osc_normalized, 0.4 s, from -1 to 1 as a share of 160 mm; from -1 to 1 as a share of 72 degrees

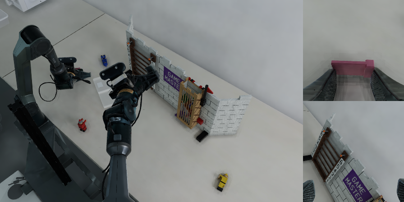R 278 -62 377, 78 54 -32, 62 -58 53, 100. L 288 416 24, 54 61 -58, 75 -66 1, 42. Camera -108 -512 1010, 43 43 -79, 70 -71 -1

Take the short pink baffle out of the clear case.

[0.000, 0.000, 0.000, 0.000, 0.000, 0.000, -1.00, 0.003, -0.005, -0.020, -0.006, 0.003, 0.001, 0.35]
